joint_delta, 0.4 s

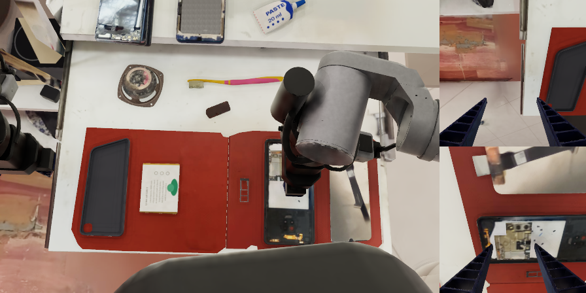R joints -56 -52 60 -110 -65 82 75, 318 -143 18, 0 0 -100, -99 14 0, 65. L joints -68 77 -71 -106 86 74 50, 339 282 77, 0 0 -100, -14 -99 0, 78. Camera 140 -8 833, 26 -3 -96, -11 -99 0

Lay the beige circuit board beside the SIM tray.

R500500500501500499496475 L500500500500500500500501
